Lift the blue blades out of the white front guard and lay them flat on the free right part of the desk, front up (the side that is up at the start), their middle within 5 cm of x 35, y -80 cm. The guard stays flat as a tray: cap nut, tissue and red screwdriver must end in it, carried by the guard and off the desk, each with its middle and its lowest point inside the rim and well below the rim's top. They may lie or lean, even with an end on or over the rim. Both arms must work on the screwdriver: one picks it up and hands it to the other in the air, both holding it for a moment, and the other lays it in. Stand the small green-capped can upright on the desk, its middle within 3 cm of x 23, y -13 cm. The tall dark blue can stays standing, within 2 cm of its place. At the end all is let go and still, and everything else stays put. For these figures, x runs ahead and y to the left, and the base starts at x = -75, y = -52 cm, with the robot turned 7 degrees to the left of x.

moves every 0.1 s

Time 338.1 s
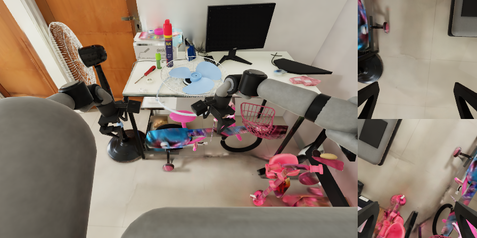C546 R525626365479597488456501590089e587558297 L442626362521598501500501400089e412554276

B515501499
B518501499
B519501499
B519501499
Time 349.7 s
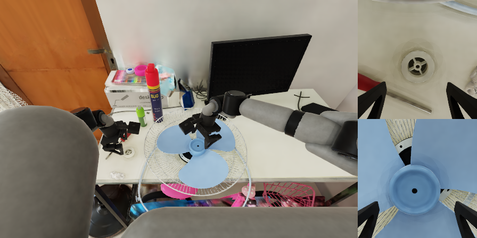C546 R518639361480597489450500587089e584562299 L441646358519598501502500400071e419560274

R493523496 L509527499
R494520494 L509520500
R495513495 L506513501
R497508496 L504508500
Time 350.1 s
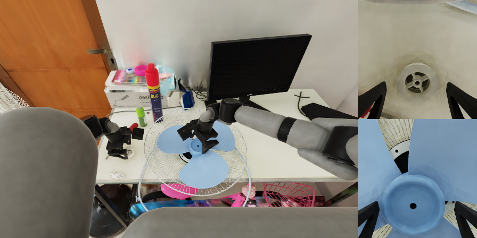C546 R516646360480597488450500587089e581565299 L443653358520598501502501400071e422565275

R498504498 L503504499
R499503498 L501503499
R499502498 L501502500
R500502498 L502502500
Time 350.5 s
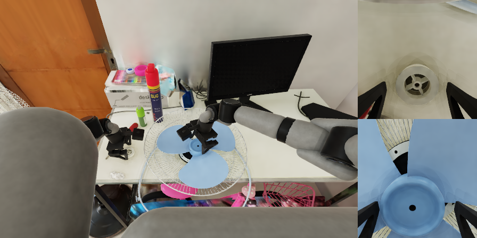C546 R516646360480597488450500587089e581566299 L443653358520598501502500400071e422565275

R500502498 L502501500
R500502498 L502501499
hold
hold
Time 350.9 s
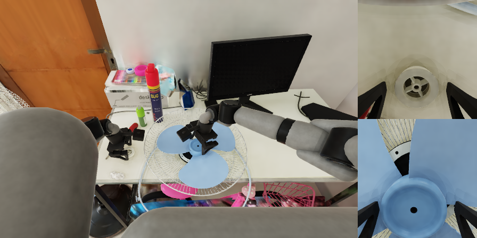C546 R516647359480597488450500587089e581566299 L444654357520598501502501400071e422566275

hold
hold
hold
R500499500500500500460 L500499500500500500460
R500499500500500500460 L499499500500500500460
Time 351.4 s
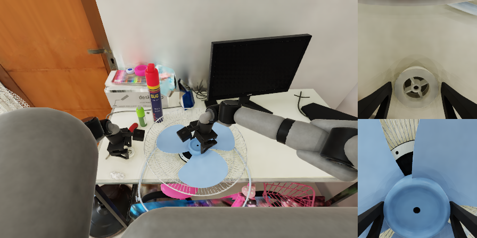C546 R516647359480597488450500587075e581566299 L444654357520598501502501400052e422566275

R500499500500500500460 L500499500500500500460
R500499500500500500460 L500498501500500499460
R500499500500500500460 L500499501500500500460
R500499500500500500460 L500499500500500500460
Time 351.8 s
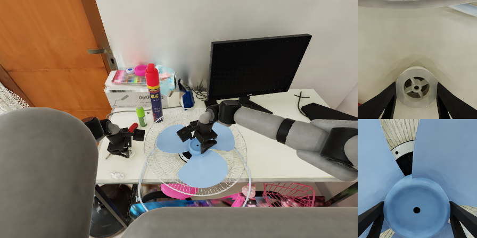C546 R516647359480597488450500587074e581566299 L444654357520598501501501400045e422565275

R500490500 L499492500
R500482500 L499485500
R501463500 L501468501
R505448503500502500490 L497457500
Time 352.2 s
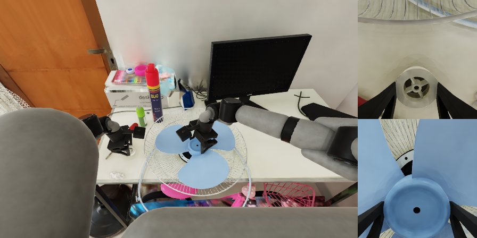C546 R515641357479597486449501586074e584564298 L446648357522598501501501400045e420562274

R515446507502507500490 L497449500
R524452509502511500490 L498448501
R539467508500516500490 L505457501
R547476508500520499490 L512463502
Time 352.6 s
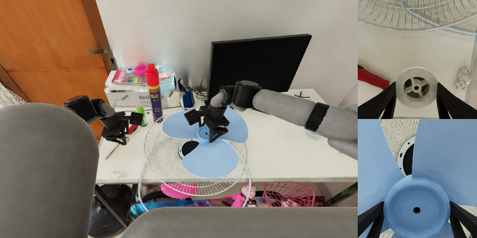C546 R526626359477597491464500593074e594556295 L447630358521598502501501400045e416553273

R556485508500524499490 L524474503
R560491508501526500490 L533481505
R563495508501528500490 L541492506
R564500504499528500490 L552498507
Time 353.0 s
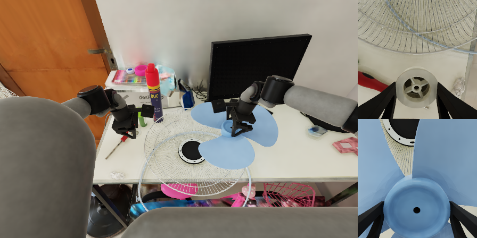C546 R550623362476597501501499600074e605552287 L459625360520598501502501400045e418553277

R562498504499527501490 L555501508
R561496506500527500490 L555500509
R562496506500528500490 L550503509
R560496506500527500490 L543507508
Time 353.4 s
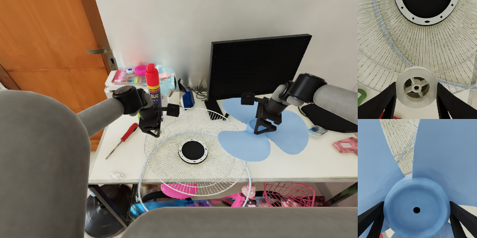C546 R574622365478597510539499592074e611551281 L479628363521598502501501400045e427561285

R561498505500527500490 L533514506
R562498505500528500490 L529519505
R560503504499526500490 L518524503
R554505504499524500490 L511528502
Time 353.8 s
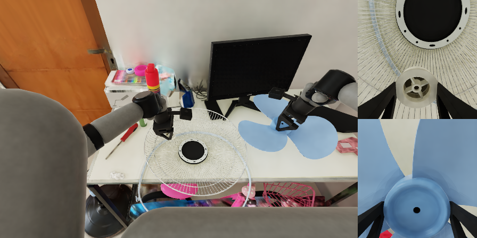C546 R599623367483597518570499572074e614552277 L489635365521598502502501400045e435566289

R541513504500519501490 L504529501
R531520504500515501490 L503529498
R516531502500510502490 L503522498
R509536502500506501490 L503516500
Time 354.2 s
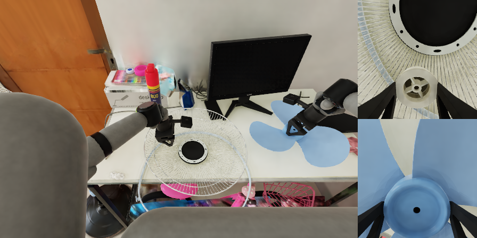C546 R612634367487597519582500557074e612558278 L489646365521598501502501400045e438571289

R502535503 L501510500
R499532503 L501506500
R497525504 L501502500
R498519504
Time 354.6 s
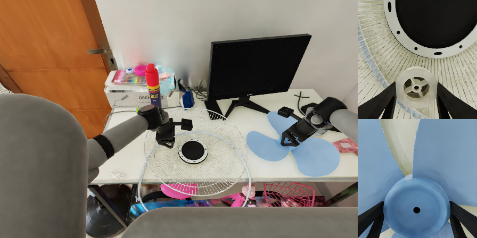C546 R612649366487597518583501556074e607565279 L489648364521598501502500400045e439572289

R499509505
R500501505
R500499503
R500497503
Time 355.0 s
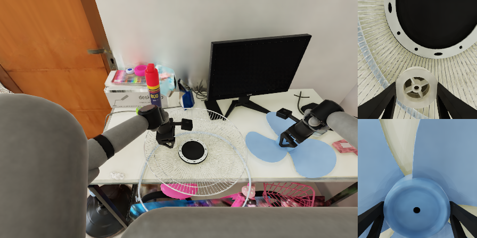C546 R612651367487597519583500556074e606566280 L489648364521598501502501400045e439572289

R501496504
R501496503
R500497503
R500496503
R501496503
R501497502
R501498501
hold
R500498501
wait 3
R500499500500500500516 L500499500500500500522
R500499500500500500516 L500499500500500500522
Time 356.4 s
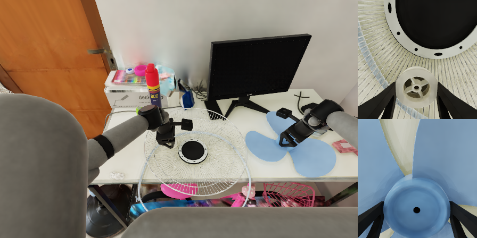C546 R612650368487597520583500556080e606567280 L489648364521598501502501400054e439572289

R500499500500500500515 L500499500500500500520
hold
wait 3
R500497499 L500493500
R500495498 L500487500
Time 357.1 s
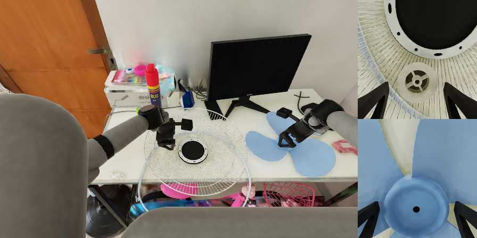C546 R612650368487597520583500556089e606566280 L490648365521598501501501400065e438571289

R500487498 L498472499
R501481497 L495461498
R503471496 L484457495499500501492
R503464496 L477461490499501501492
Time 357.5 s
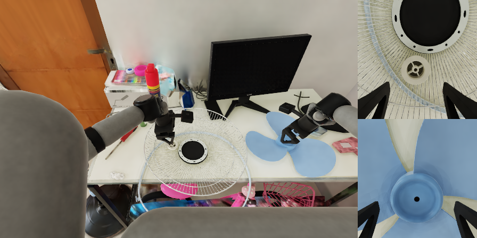C546 R612642367487597520583499556089e609563278 L489634363522598501499502400060e433566287

R502461498 L464474482499502501495
R501459501 L455484477499503501500
R501467502 L447495472499504501500
R500477502 L445504466498505501500
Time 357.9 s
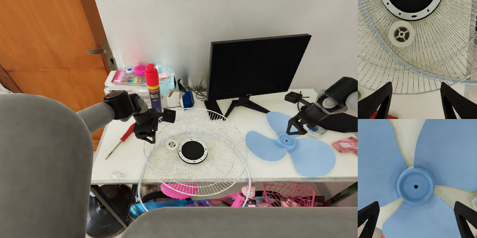C546 R612629368487597521583499556089e613557277 L472628355522598501494502400057e420556278

R500490499 L442507465498505501500
R498496498 L443504467499505501500
R498498498 L443503467499504501500
R498497498 L444504466499505501500
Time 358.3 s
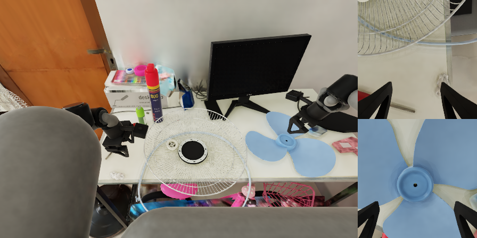C546 R612628368487597521583499556089e613556277 L451630343522597499486502401057e411543267

R498498498 L449503470499504502500
R499498498 L453502474499503502500
R500498499 L466500482
L478499488499501501500
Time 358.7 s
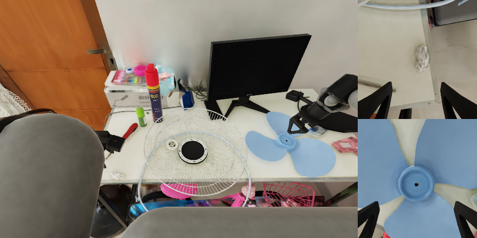C546 R612628367487597520583499556089e613555277 L435631334520598497481501402057e409533262

L491498495
L497499498
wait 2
L499498500
hold
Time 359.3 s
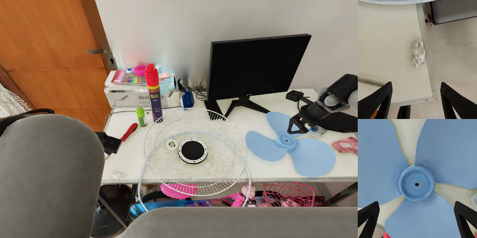C546 R612628367487597520583500556089e613555277 L433631333520598496480500402057e409532261

hold
L502505499
L503512498
L507527497
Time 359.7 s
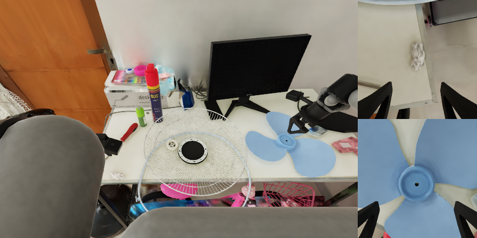C546 R612628367487597520583500556089e613555277 L434634333520598496480500402057e409534262

L510538496
L512540496
L511537497
L507526500
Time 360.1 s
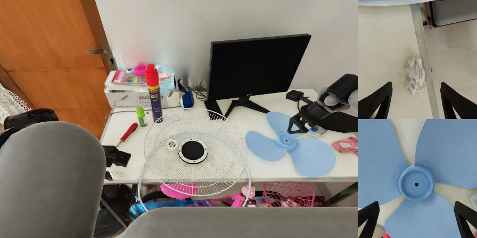C546 R612628367487597520583500556089e613555277 L438649331521598496480500402057e410546262

L505519501
L502511502
L501507502
L501503501
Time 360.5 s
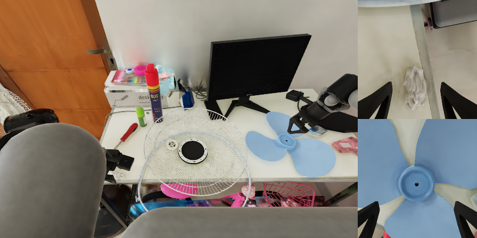C546 R612628367487597520583500556089e613555277 L439654331521598496480500402057e411551262

hold
L499499502
L499499502
L499499502
L499499502
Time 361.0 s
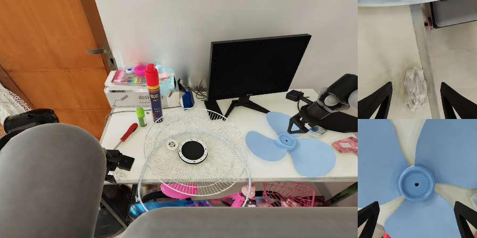C546 R612628367487597520583500556089e613555277 L439654331521598496480500402057e411551262

L499499501
hold
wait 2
L499499500500500500460
L500499500500500500460
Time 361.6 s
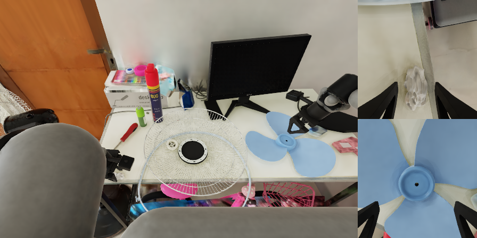C546 R612628367487597520583500556089e613555277 L439654331521598496480500402033e411551263

L500499500500500500460
L500499500500500500477
L500499500500500500489
L500499500500500500490
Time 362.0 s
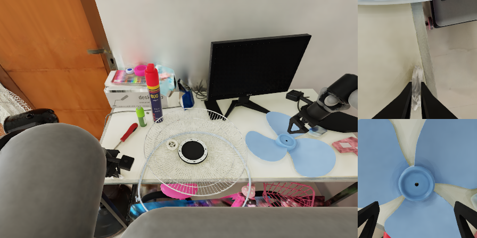C546 R612628367487597520583500556089e613555277 L439654331521598496480500402011e411551262

L500499500500500500490
L500490500
L500482500
L504465500
L503452501500498500490
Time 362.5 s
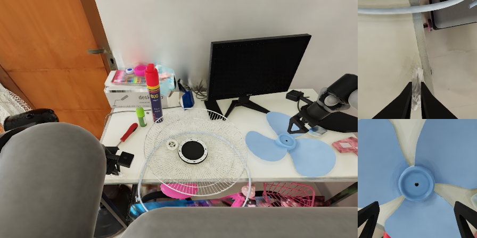C546 R612628367487597520583500556089e613555277 L440646331522598496481500402010e410546262

L511450504500496500490
L517458504500493501490
L533471504499489500490
L543480505499487499490
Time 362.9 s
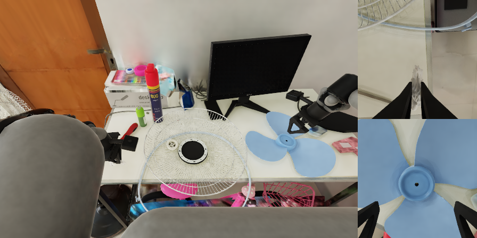C546 R612628367487597520583500556089e613555277 L447632334519598500495501400010e409537263

L556489508499484498490
L564495510499482498490
L571498511500482497490
L571497513501482497490
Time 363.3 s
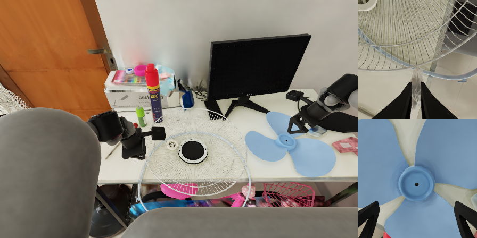C546 R612628367487597520583500556089e613555277 L469631337518598504524499403010e415552270

L569497513501482497490e535545534
L566498515501483498490e542541535
L551508512501487498490
L542518508501491498490
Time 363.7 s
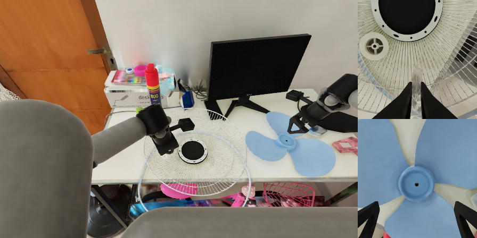C546 R612628367487597520583500556089e613555277 L492632344519598511545502411010e429569280

L524528502499495499490
L511535496498497499490
L504529498
L503523497
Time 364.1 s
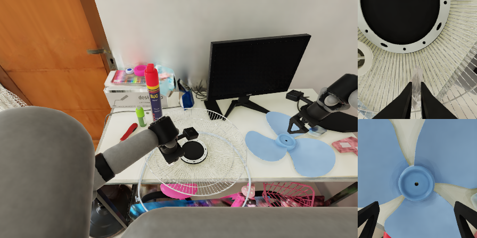C546 R612628367487597520583500556089e613555277 L494646342517598510549500413010e435578279

L504512500e502501500
L503506501e501498502
L503501501
L503499500
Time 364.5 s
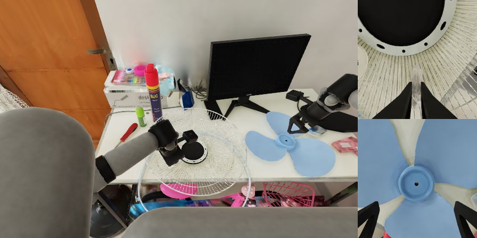C546 R612628367487597520583500556089e613555277 L494649343517598510550500413010e436578279

L503499499
L503499499
L503498499
L503499499
L502499499
L502498500
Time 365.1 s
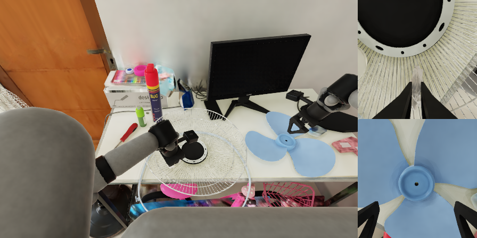C546 R612628367487597520583500556089e613555277 L495649343518598510549500413010e436578279

hold
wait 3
L500499500500501500533
L500499500500501500533
L500499500500500500526
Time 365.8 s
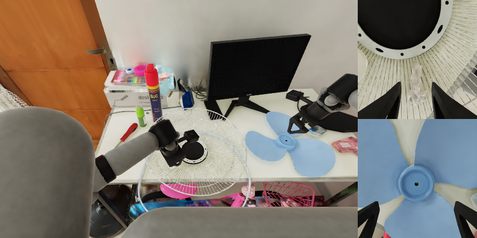C546 R612628367487597520583500556089e613555277 L495648343518598510549500413038e436578279

L500500500500500500506
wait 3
L499493500
L499486500
L498471501
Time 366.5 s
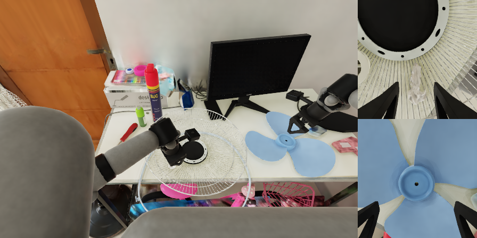C546 R612628367487597520583500556089e613555277 L496645343519598511548500412041e435577280

L496460502500499500500
L485460506502496499511
L476463509503493497511
L460478511503490496507
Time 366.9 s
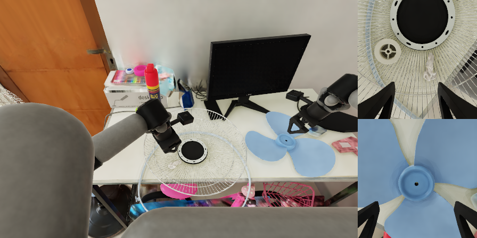C546 R612628367487597520583500556089e613555277 L489628349521596518554504416051e430572279

L455493510503489495500e478497475
L448506511504487494500e481503469
L442509516506485494500
L441511516506485494500
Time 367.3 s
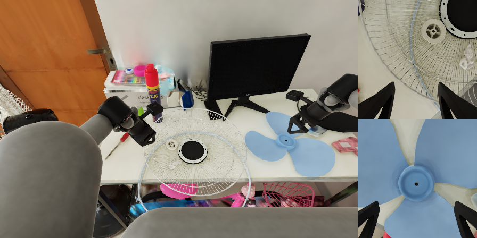C546 R612628367487597520583500556089e613555277 L467627357526592531570504429051e423574268

L444513513505485493500
L443514514505485493500
L443512516506485493500
L452510515505486493500
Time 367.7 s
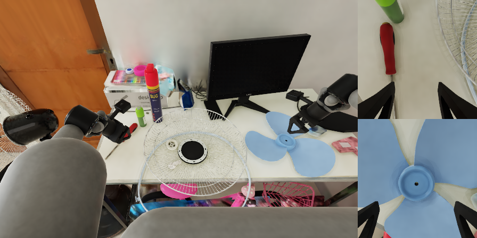C546 R612628367487597520583500556089e613555277 L442631365524586545584505446051e423579260

L459508514505488493500
L474505510504492494500
L484504505502495496500
L497501502501498497500e499498501
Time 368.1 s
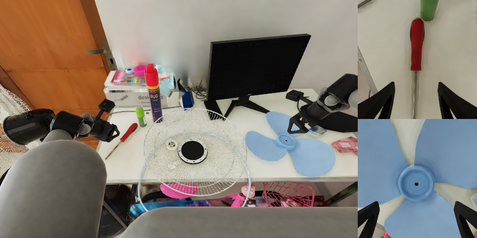C546 R612628367487597520583500556089e613555277 L432633369525582552589501455051e425581259

hold
hold
L497499500
L498500500
hold
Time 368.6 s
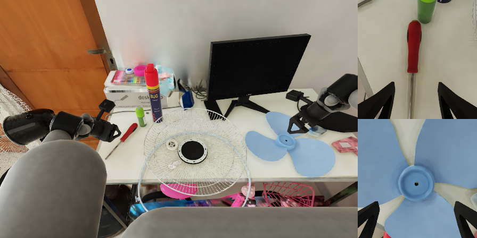C546 R612628367487597520583500556089e613555277 L432633369526581552590500456051e425581259

hold
hold
hold
L500503503
L501508505500501500500
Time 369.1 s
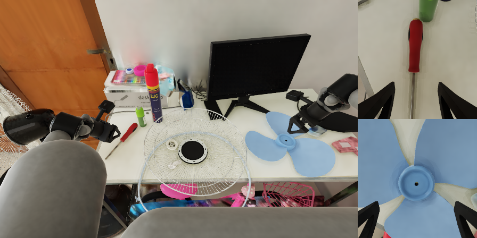C546 R612628367487597520583500556089e613555277 L432635369526582551590500456051e425581260

L504519509499502500500
L505524516
L508525519501502499500
L510524519
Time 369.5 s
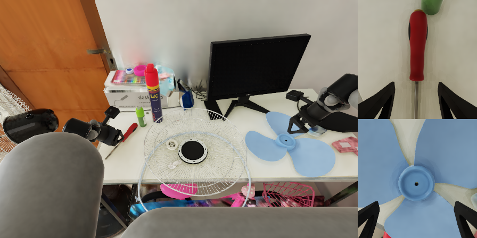C546 R612628367487597520583500556089e613555277 L432646373526583550589500454051e428582266

L510519517
L511514515
L510509513
L508508510
